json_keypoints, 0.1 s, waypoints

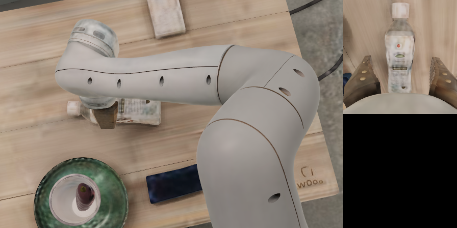R 592 42 89, 0 0 -100, 97 -25 0, 103. Camera 243 -11 1242, 24 -6 -97, -25 -97 0
{"arm": {"points": [591.4, 41.3, 209.1, 532.0, 56.9, 89.0, 651.5, 26.6, 89.3]}}

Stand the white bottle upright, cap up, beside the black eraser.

{"arm": {"points": [591.1, 41.5, 194.0, 531.4, 57.3, 73.8, 651.6, 26.6, 74.1]}}
